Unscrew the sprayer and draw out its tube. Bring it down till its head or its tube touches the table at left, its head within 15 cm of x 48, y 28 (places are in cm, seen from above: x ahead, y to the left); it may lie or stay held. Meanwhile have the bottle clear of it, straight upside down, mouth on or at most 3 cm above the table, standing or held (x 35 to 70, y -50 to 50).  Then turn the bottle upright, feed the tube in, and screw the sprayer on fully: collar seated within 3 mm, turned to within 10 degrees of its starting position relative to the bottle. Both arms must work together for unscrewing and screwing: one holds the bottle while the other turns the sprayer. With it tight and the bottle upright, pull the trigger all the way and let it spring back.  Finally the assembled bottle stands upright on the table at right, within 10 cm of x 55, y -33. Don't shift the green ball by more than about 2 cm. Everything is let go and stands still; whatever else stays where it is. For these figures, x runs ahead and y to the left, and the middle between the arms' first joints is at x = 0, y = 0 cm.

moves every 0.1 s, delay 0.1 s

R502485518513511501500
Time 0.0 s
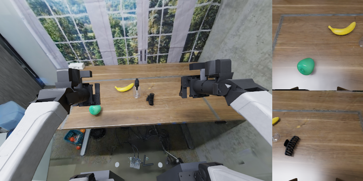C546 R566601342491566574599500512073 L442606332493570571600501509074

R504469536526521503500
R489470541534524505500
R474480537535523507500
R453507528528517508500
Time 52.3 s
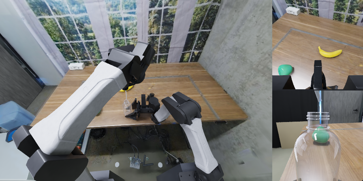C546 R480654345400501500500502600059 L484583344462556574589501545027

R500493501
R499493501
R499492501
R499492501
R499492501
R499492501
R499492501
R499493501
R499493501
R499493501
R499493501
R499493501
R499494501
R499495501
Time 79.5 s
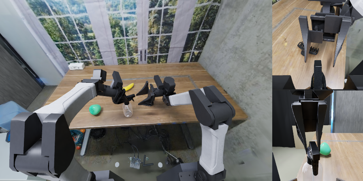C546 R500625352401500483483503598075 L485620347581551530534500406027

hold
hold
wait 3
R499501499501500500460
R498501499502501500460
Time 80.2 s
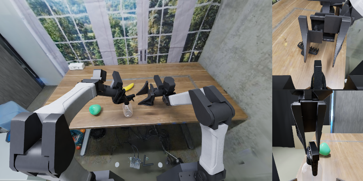C546 R500625352401500483483503599067 L485620347581551530534500406027

R497503497502500500460
R496504495501499500469
R497505494501499500491
R499505495
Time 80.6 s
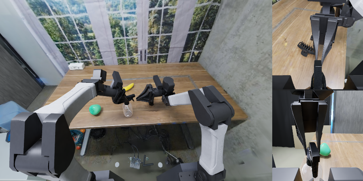C546 R498625351402500483483502598006 L485620347581551530534500406027

R500505497500501500506
R501506498
R499506498
R496506496499502499505
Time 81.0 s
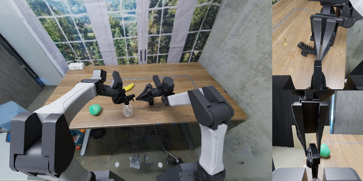C546 R498624351401500483483500599003 L485620347581551530534500406027

R493506494499501499505
R490505493
R489505491
R489506491
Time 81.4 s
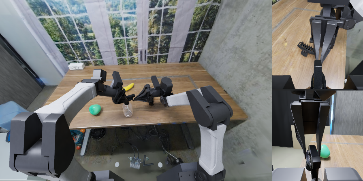C546 R495624351401500483483499599004 L485620347581551530535500406027

R488506490
R487506488
R488506487
R488506485498498499500
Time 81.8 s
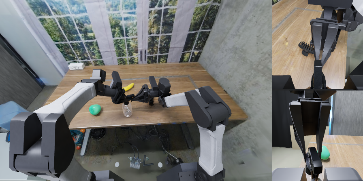C546 R492624350401500485485499599004 L485620347581551530535500406027

R490506483498497499500 L503500499
R490506483498496499500 L504500499
R491506482498495499500 L504500499
R491506482498495499500 L504500499
R494506483498495499500 L504500499
R496506485498496499500 L504500499
R498506486498496499500 L504500499
R500506488498497499500 L504500499
R500506488498497499500 L503500499
R500506488498497499500 L503500499
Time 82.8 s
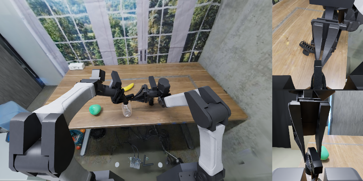C546 R491624351401500486486499599004 L484620348580551531536500407027

R499506489497497498500 L503500499
R499505490496497498500 L503500499
R499505490496497498500 L503500499
R498505490496497498500 L502500499
R498505490496497498500 L502500499
R498505490496497498500 L502500499
R498505490496497498500 L502500499
R498505490496497498500 L502500499
R498505490496497498500 L502500499
R499505490497498498500 L502499499
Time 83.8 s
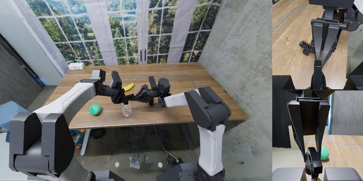C546 R491624351401500486486500599004 L484620348580551531536501407027

R499504490497498498500 L502499499
R499504491497498499500 L502500499
R498503490497498499500 L502500499
R498503490497498499500 L502500499
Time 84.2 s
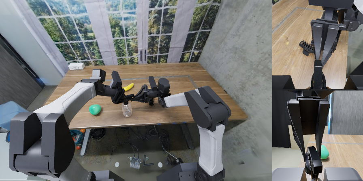C546 R491625351401500486486500599004 L484620348580551531536501407027

R498503491497498499500
R498503491497498499500 L502499499
R498503491497498499500
R498503491497498499500
R498503491497498499500
R506502494498497499540
R514502498499497499540
R518504502504497501540
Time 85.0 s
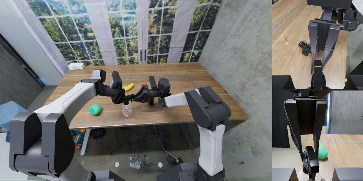C546 R492625352401500488488501599027 L485620347580551530535500406027

R522506509509499503536 L497500501
R521516513511502503522 L491500502
R520526514510504503507 L490500502500497500490
R514541506504503501500 L490500502500497500490
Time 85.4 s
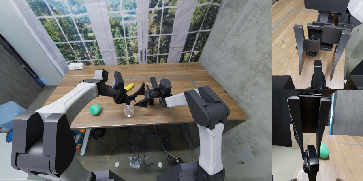C546 R494628351401499484484497599075 L487620347582550528532500405027

R509550499500502500500 L490500502500497500490
R503546500497505499500 L490500502500497500490
R499537504497508499500 L490500501500497500490
R487519509499508500500 L491500501
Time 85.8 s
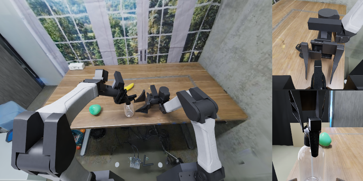C546 R496643349401501485485504599075 L488620347582550528532500405027

R477506514501508500500 L492500501
R471498512504506501500 L492500501
R469491512506504502500 L492500501
R476492511505503502500 L492500501
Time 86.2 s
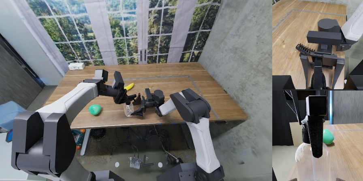C546 R487647346401502485485505599075 L487620347582550528532500405027

R484496511504503502500 L492500501
R495500514502504501500 L493500500
R501501516501505501500 L495500499
R504498510501503501500 L498500498
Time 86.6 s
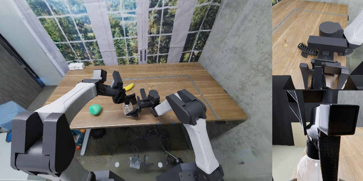C546 R480646345401501483483503598075 L486620348581550530534501406027

R505495502500500500500 L499500498
R505495502 L500500498
R505495504 L499500498
R506495504 L499500498
R507495505 L500500498
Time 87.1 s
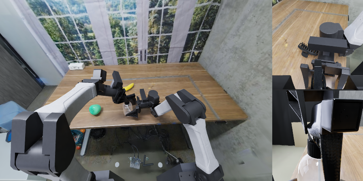C546 R480646344402501482482504598075 L485620348581550530534501406027

R507494505 L500500498
R507494505 L499500498
R507494505 L499501498
R506494505 L499501498
R506494505 L500500498
R506494505 L500500498
R506494505 L499500498
R506494505 L499501497
R505494504 L500500498
R504494504 L500501498
R504495504 L500501497
R503496503 L499500497
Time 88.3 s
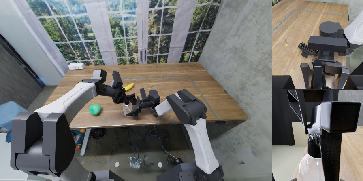C546 R480646344402501482482504598074 L486619348581550530534501406027

R502496503 L499501497
R502496503 L499501497
R502496503 L499501497
R502496503 L499501497
R502496503 L499501497
R502497503 L499501497
R501498502 L500500497
L500500498
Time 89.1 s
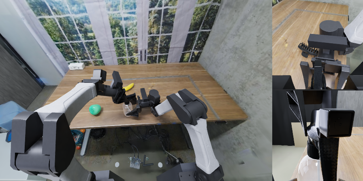C546 R481645345401501483483503598074 L485620348581550530534501406027

L500500498
L499500498
R500499500501501500460 L500500497499500501534
R500499500501501500460 L500501496499500501534
R500500499501500500460 L499503488497502501531
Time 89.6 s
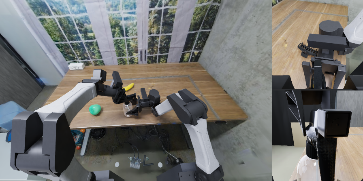C546 R481645345401501483483503599060 L486620348582549530534500406039

R499500500501500500460 L498505480494504501510
R499500501501500501460 L491498471493506500500
R499500501501500501460 L485490464492508499500
R499501500500500500490 L472477476495501500500
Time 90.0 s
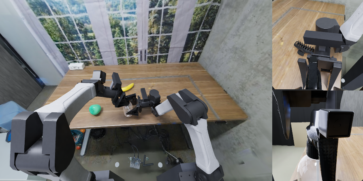C546 R481645345401501483483504599059 L485621345582550526532497405060

R500502500499500500490 L463464491500494501500
R500497500497501499490 L453461507501481504500
R500492499495501498490 L446464516500470507500
R500484499495501497490 L447472509497461509500
